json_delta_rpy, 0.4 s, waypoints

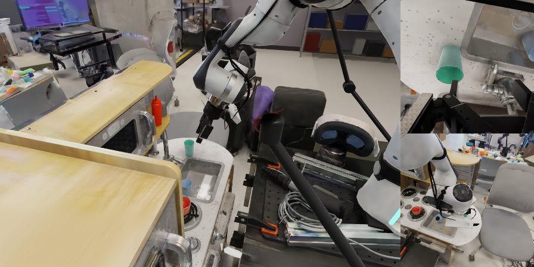R 604 -253 193, 39 16 -91, -34 94 2, 71. Camera 312 586 747, 28 -81 -52, -95 -32 0

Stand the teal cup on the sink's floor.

{"arm": {"position": {"x": 36.4, "y": -42.7, "z": -22.7}, "rotation": {"roll": 1.1, "pitch": -4.9, "yaw": 0.7}}}
